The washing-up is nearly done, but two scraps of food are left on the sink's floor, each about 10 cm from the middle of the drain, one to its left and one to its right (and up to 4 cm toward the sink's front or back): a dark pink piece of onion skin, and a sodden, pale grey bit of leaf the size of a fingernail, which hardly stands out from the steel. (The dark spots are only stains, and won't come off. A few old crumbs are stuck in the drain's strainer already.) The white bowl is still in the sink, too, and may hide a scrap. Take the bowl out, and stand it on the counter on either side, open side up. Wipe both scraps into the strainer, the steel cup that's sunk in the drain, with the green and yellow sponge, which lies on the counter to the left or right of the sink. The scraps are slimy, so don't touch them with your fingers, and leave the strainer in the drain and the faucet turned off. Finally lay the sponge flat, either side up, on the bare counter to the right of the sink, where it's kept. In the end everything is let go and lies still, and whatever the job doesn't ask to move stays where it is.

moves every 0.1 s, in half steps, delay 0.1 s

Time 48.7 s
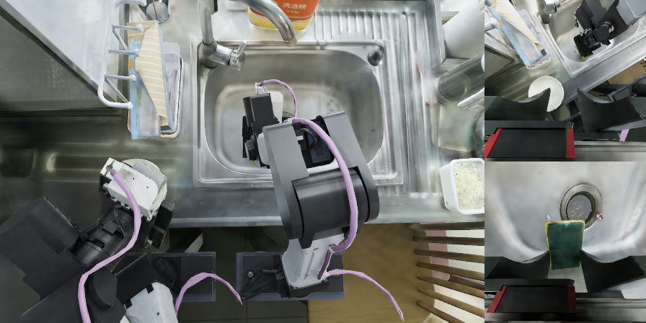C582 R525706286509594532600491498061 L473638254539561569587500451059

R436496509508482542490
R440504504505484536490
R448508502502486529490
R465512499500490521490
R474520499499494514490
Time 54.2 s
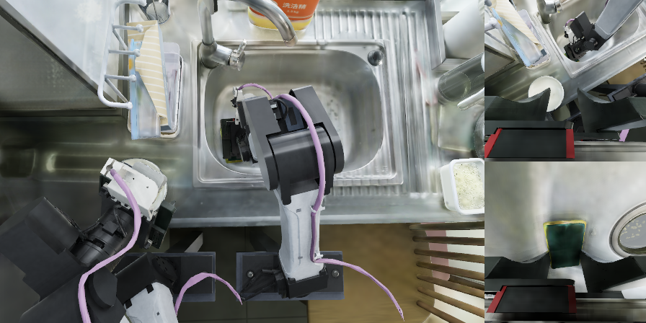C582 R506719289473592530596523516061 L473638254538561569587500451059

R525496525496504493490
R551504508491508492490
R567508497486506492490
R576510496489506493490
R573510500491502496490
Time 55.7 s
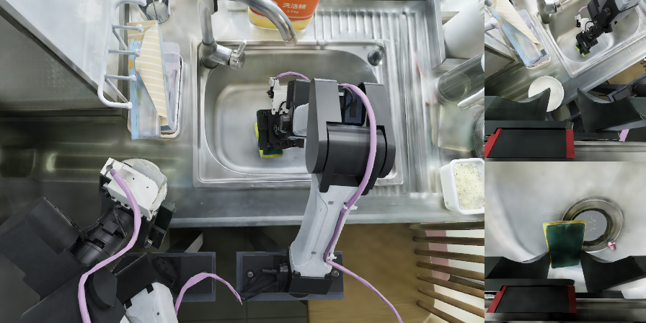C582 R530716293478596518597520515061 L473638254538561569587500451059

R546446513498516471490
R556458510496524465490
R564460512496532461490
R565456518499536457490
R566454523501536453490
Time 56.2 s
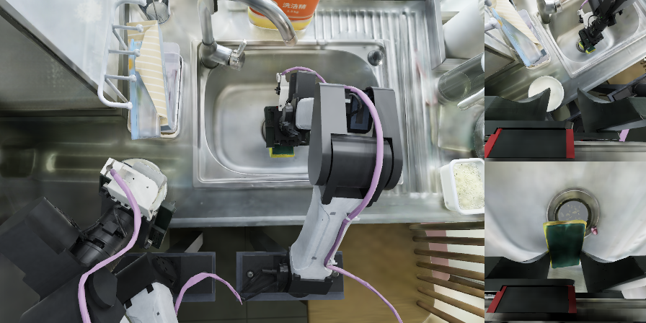C582 R538713291495599511600505506061 L473638254538561569587500451059

R565452521502536451490
R563452517502536451490
R564456507500536452490
R564460496497538451490
R560474480495534455490
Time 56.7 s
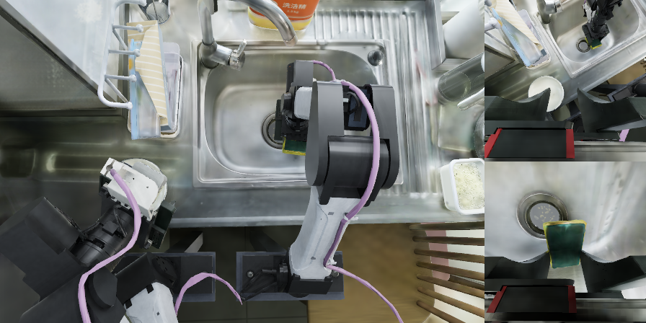C582 R549708292526597503596475487061 L473638254538562569587500451059

R553486472494530462490
R545496465492524470490
R540496468492520474490
R536498482498516480490
R534500490502512483490
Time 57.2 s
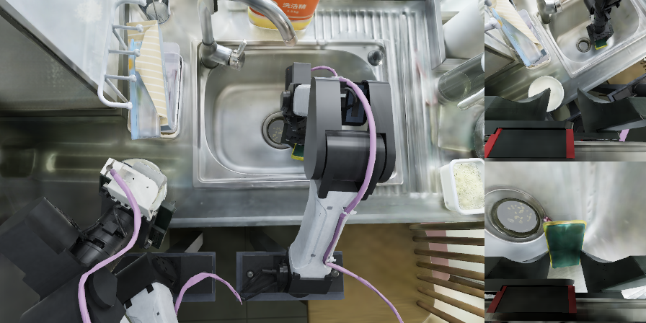C582 R555708287540591494589460480061 L473638254538562569587500451059

R528502493504510486490
R530502492502510487490
R531502489503510489490
R531504489503510489490
R528500489501510490490
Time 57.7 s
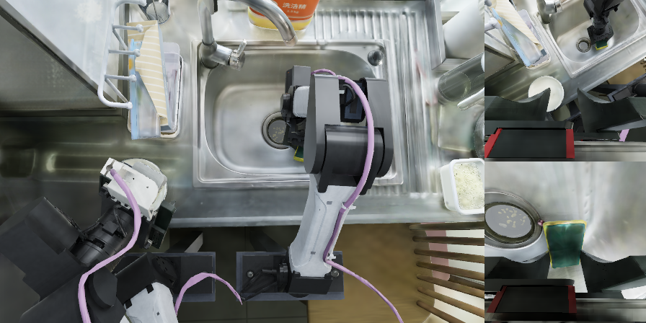C582 R557711287544590494587456478061 L473638254538562569587500451059

R523498484500508491490
R520494486500508491490
R519492489501508493490
R519492489501508493490
R517492490501508493490
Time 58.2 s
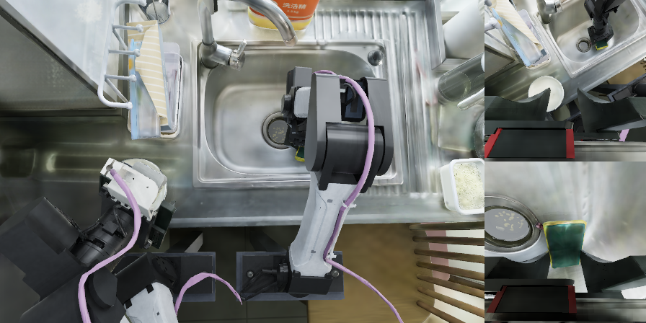C582 R559711287545589494586455477061 L473638254538562569587500451059

R515492489501506493490
R508494491500504496490
R504496491
R502496495
R501496497
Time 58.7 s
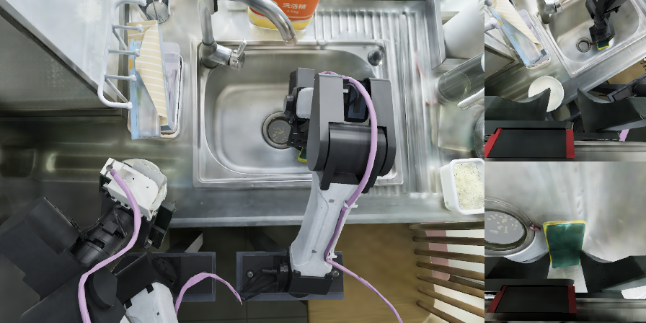C582 R560711286548588492584452475061 L473638254538562569587500451059

R500496500
R498496501
R499496503
R500496504
R500496504
R500496504
R500496504
R499496503
R502500487501498502490
R505506472498494504490
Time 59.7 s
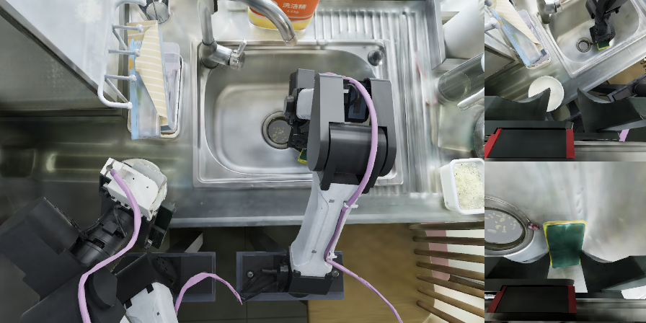C582 R561711285548588492584452475061 L473638254538562569587500451059

R509516472498486505490
R511524480501478506490
R506524499503476505490
R500522509501476506490
R498522517501480506490
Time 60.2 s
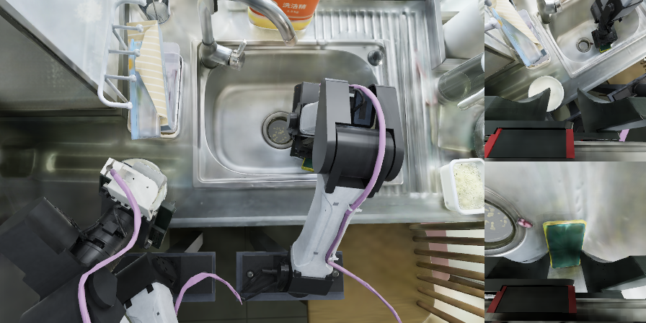C582 R563714282548588499586453479061 L473638254538562569587500451059

R495522512499484507490
R495528503497488506490
R493532499497490506490
R494536497497492506490
R493540492494494506490
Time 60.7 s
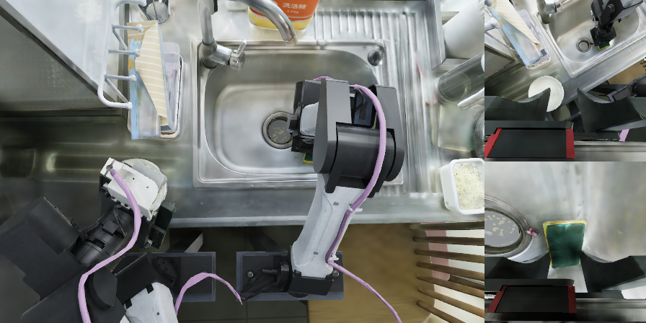C582 R564715287547588508587455482061 L473638254538562569587500451059

R493538488494494506490
R491532489494494506490
R492528491494496506490
R492526486491496505490
R492526486491496505490
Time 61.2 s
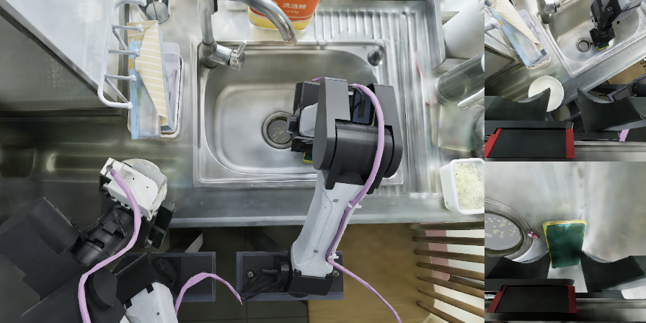C582 R564716287547588509588455483061 L473638254538562569587500451059

R490526487491496505490
R493520492496498505490
R494510501
R494510501
R496510500
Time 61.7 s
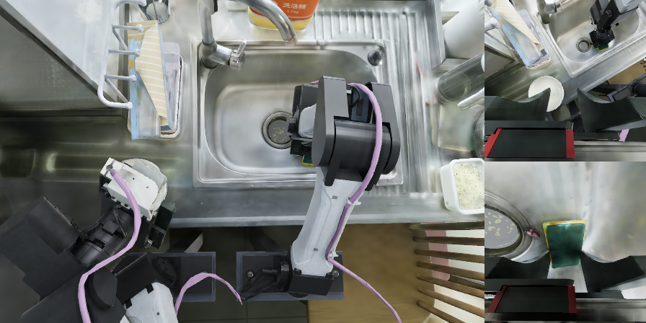C582 R564718285546588506588455485061 L473638254538562569587500451059

R496510500
R496510500
R496508500
R496508500
R496510500
R496510500
R496508500
R496508500
R500506509501504506490
R506502519502506508490
R485504522500504512490
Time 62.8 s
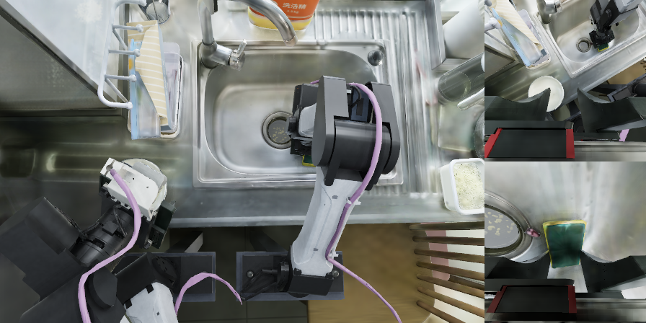C582 R564718286545589506589456486061 L473638254538562569587500451059

R460508523497498515490
R445510520497502511490
R436510520499504510490
R427510516500506509490
R427510509501510506490
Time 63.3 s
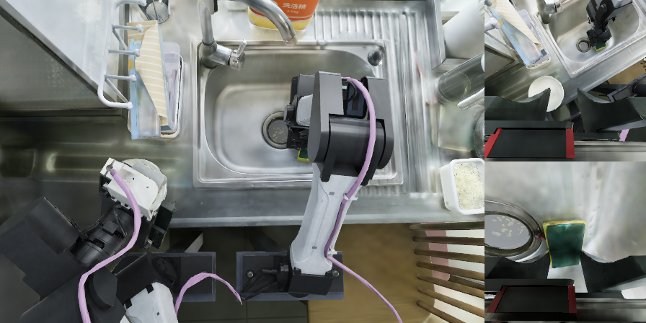C582 R560719289542591501590458486061 L473638254538562569587500451059

R427510521504510507490
R424510536507512508490
R430486523506512510490
R442464503504512511490
R474428494506514510490
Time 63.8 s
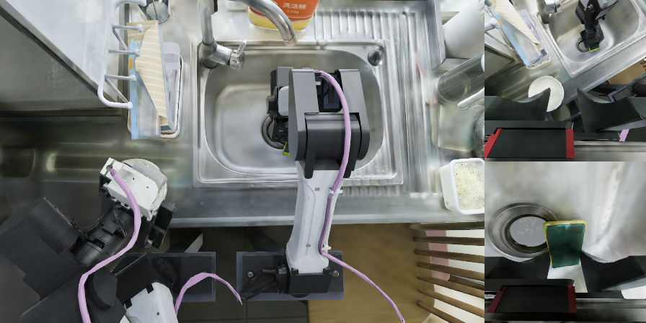C582 R548719290540592496590460482061 L473638254538562569587500451059

R503394505515512506490
R538372515522510506490
R570370511522508506490
R585372507521496504490
R580372512521484504490
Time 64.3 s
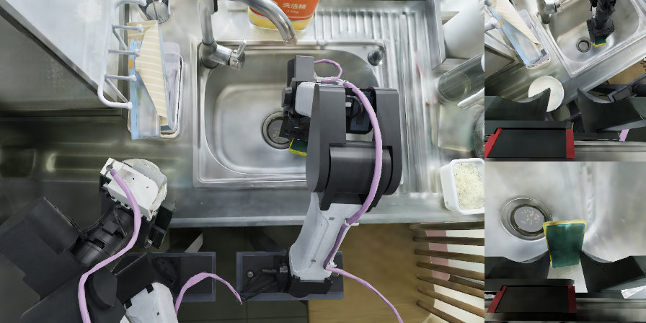C582 R554701291535594501590467472061 L473638254538562569587500451059

R569368516521474504490
R567364513522470502490
R574372501519472501490
R582380490517474502490
R582404486513478502490
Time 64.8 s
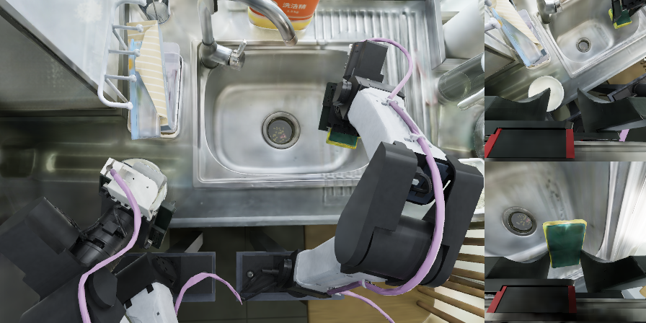C582 R572676291530594517594473478061 L473638254538562569587500451059

R578418495514478501490
R571422503515480498490
R546436508515482498490
R551438508516484496490
R561438507517484497490
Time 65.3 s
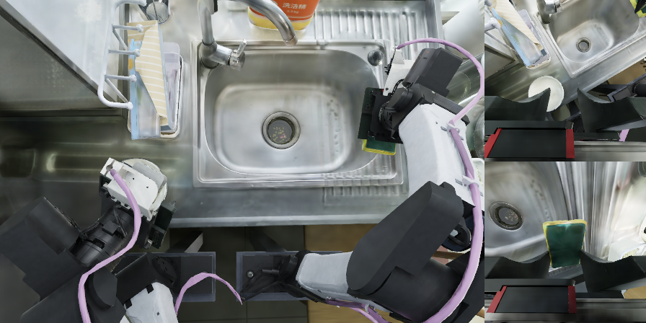C582 R586668288526594522596477485061 L473638254538562569587500451059

R579432501517486497490
R559440506516488496490
R555444508516486496490
R559448503516484496490
R574444501518486495490
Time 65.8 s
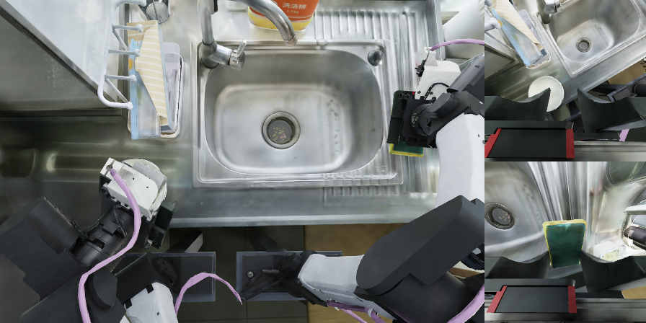C582 R599662286525593529597478487061 L473638254538562569587500451059

R558454501514488497490
R536486503508484502490
R518512504504480507490
R516524500502482508490
R513514502503484505490
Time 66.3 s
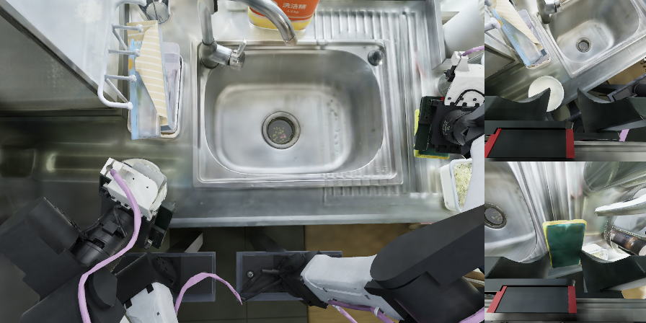C582 R608661284521592533598480492061 L473638254538562569587500451059

R516502512507488501490
R516494521510490497490
R517492522510492494490
R518492520510492494490
R517494518509494495490
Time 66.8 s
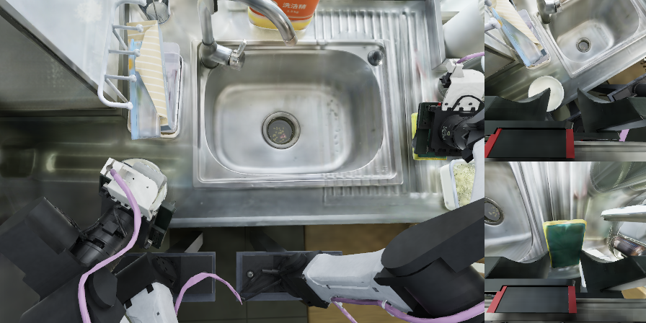C582 R610665285518592536598482498061 L473638254538562569587500451059

R515498514507494496490
R512498514507496496490
R510492513507496496490
R505488509505498497490
R503490505
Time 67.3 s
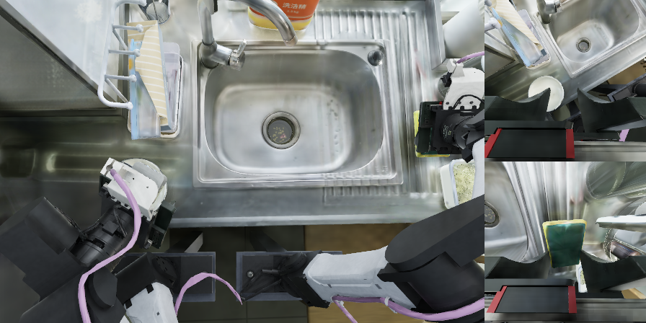C582 R612666286519590538598480500061 L473638254538562569587500451059

R503490505
R503490505
R503490505
R503490505
R504492502
R504492502
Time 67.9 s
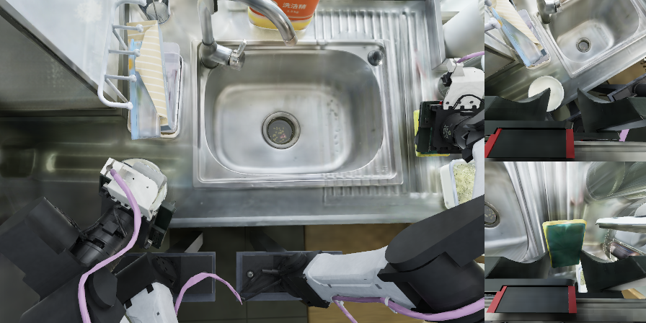C582 R612666287518590539598480500061 L473638254538562569587500451059

R504492502
R502492503
R502492503
R502492503
R502492503
R501494502
R500496500
hold
R500496500
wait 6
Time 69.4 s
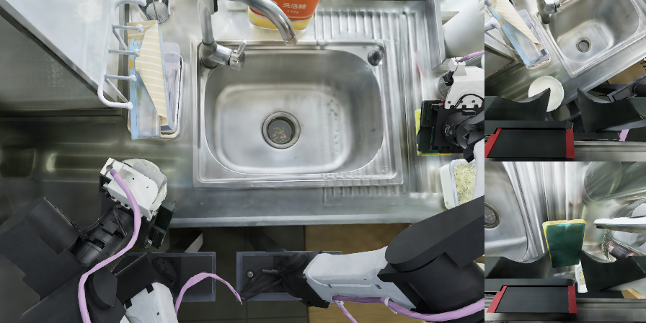C582 R613666287519590540598479500061 L473638254538562569587500451059

hold
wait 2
R500518491498498505490
R499530487498498508490
R500536484498498508490
R494546490499494510490
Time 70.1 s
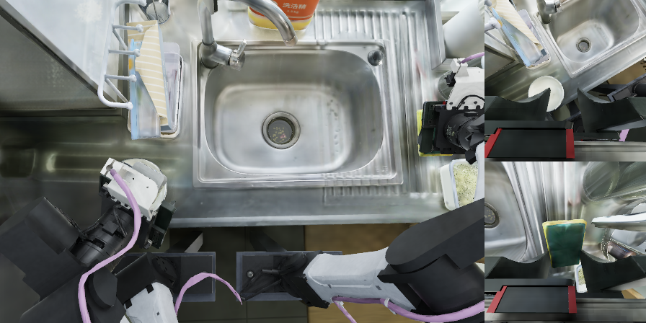C582 R614665286519589541598479500061 L473638254538562569587500451059

R488554495500490512490
R483560494498490513490
R478568490494490515490
R474570487493492516490
R473572485493494516490
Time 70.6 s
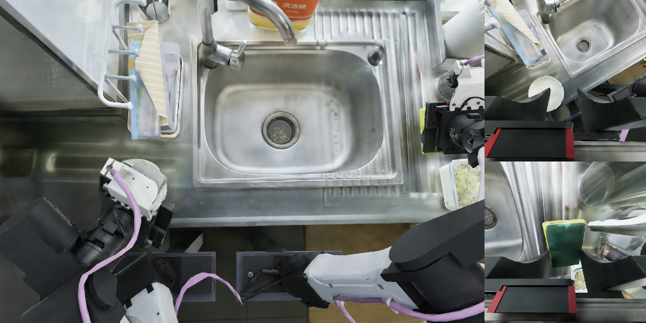C582 R615666288517587546598479504061 L473638254538562569587500451059

R475566484492496514490
R479558484493498511490
R484550488494498510490
R483550487494500510524
R481550483493500511524
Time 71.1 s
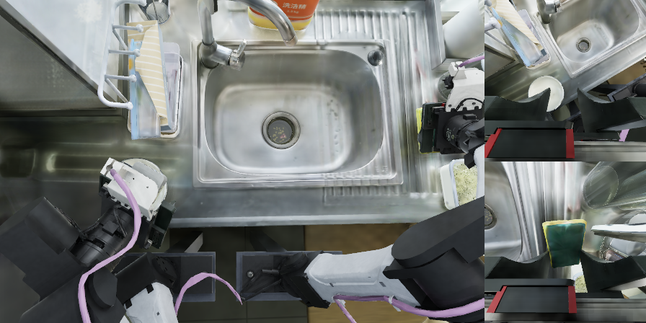C582 R615668289516586547597478506067 L473638254538562569587500451059

R480552481491500512517
R479552480491500512500
R479552480491500512500
R479552480491500512500
R481544483493500511500
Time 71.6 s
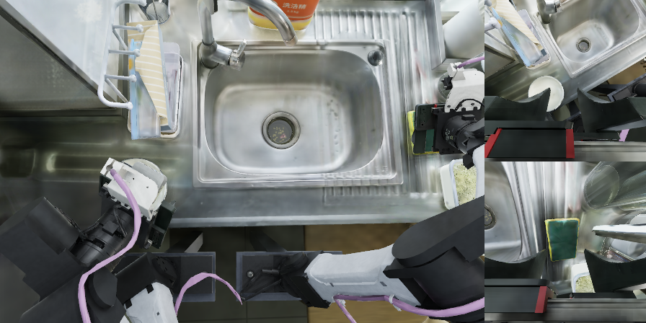C582 R615670289515587547598479506084 L473638254538562569587500451059

R488526491495500507500
R496508498
R497508499
R497506499
R497506499
R497506499
R497506499
R497506499
R497506499
R497506499
R497506499
R497506499
R509478508502500496500
R520450519505500493500
R519410517508500491500
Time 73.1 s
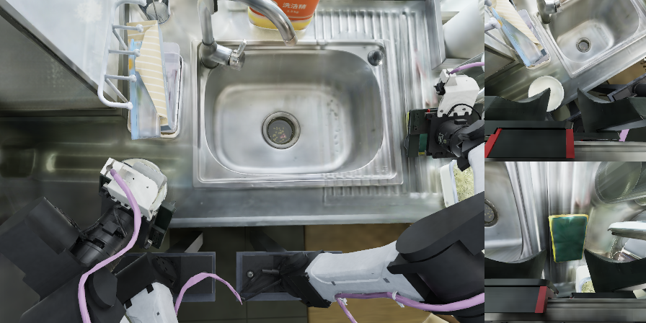C582 R613673287512589544598484507084 L473638254538562569587500451059

R519368517512500484500
R501348502513500483500
R487332489515500482500
R489358493513500483500
R497394499512500484500
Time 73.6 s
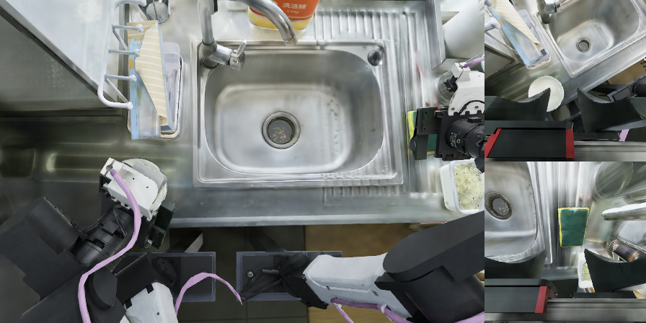C582 R608660283509591542599487507084 L473638254538562569587500451059

R501426502509500488500
R500438500508500491500
R501434502509500488500
R502430503509500488500
R501430502509500488500
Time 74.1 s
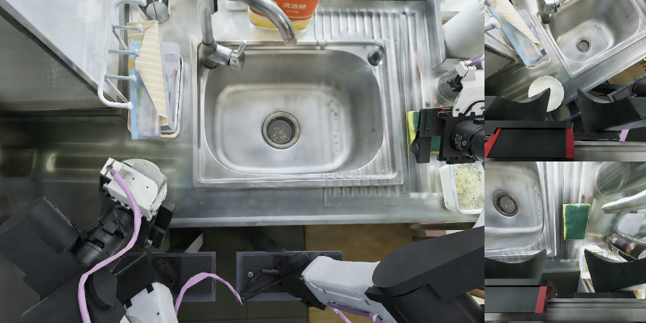C582 R605655280507591540599490507084 L473638254538562569587500451059

R505432504511500487500
R510434510512500484500
R513436511513500483500
R513438511512500484500
R511440512512500484500
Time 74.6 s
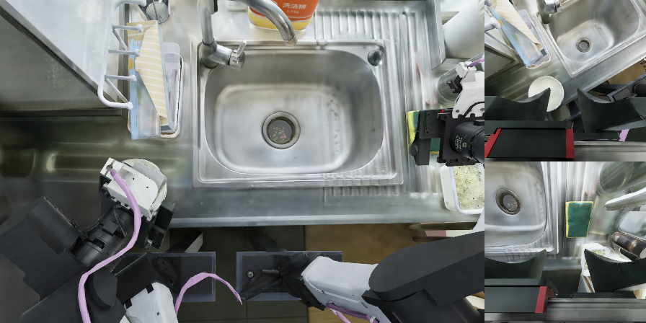C582 R604655279506592539599490507084 L473638254538562569587500451059

R511440512513500486500
R513448511511500487500
R509464508507500492500
R502488503
hold
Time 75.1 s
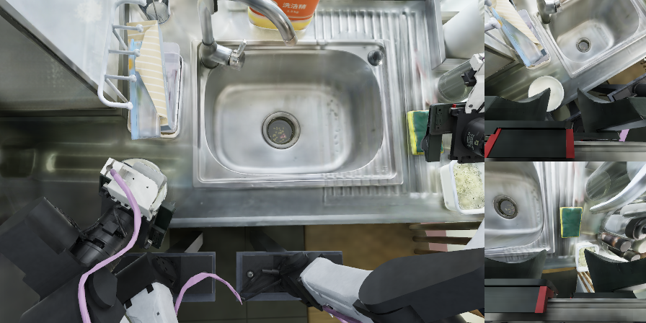C582 R606647281512589544598483507084 L473638254538562569587500451059

hold
hold
hold
hold
hold
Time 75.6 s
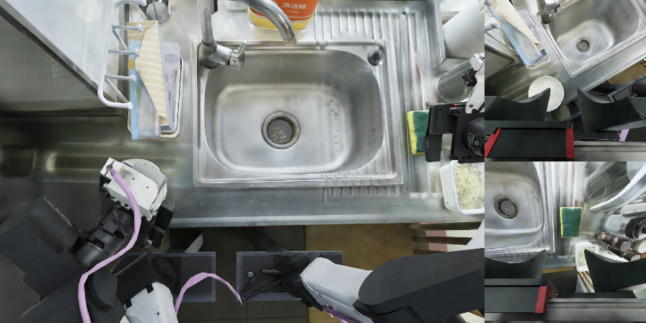C582 R606647281512589544598484507084 L473638254538562569587500451059

hold
hold
hold
hold
hold
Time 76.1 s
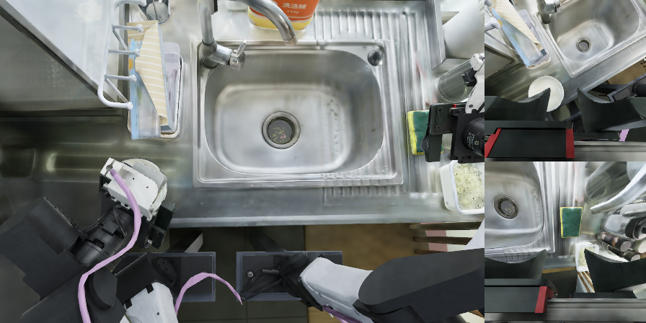C582 R606647281512589544598484507084 L473638254538562569587500451059

hold
hold
hold
hold
hold
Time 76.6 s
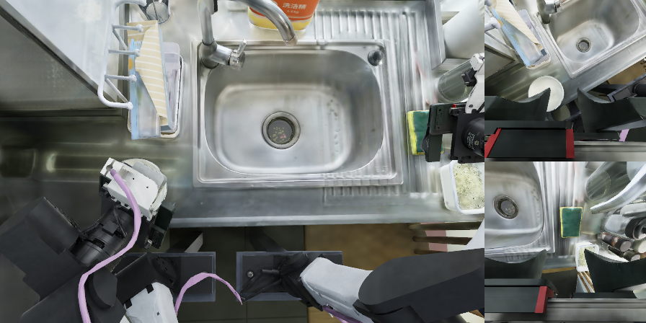C582 R606647281512589544598484507084 L473638254538562569587500451059

done
